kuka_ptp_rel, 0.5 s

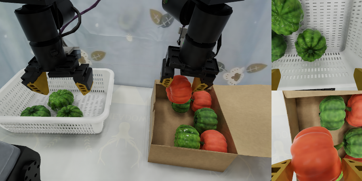R joints 34 85 73 -68 4 37, 245 -76 157, 17 4 -98, -5 -100 -5, 56. L joints -2 77 61 -74 2 -7, 212 215 134, 0 -4 -100, 9 -100 4, 89. Camera -70 16 405, 75 5 -66, 9 -99 3

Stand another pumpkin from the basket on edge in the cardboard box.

R: PTP_REL {A1 0.02, A2 -0.12, A3 -0.05, A4 -0.02, A5 -0.09, A6 0.16}
R: GRIP(45.4)
L: PTP_REL {A1 -0.01, A2 -0.13, A3 -0.18, A4 0.09, A5 -0.07, A6 -0.38}
L: GRIP(88.4)
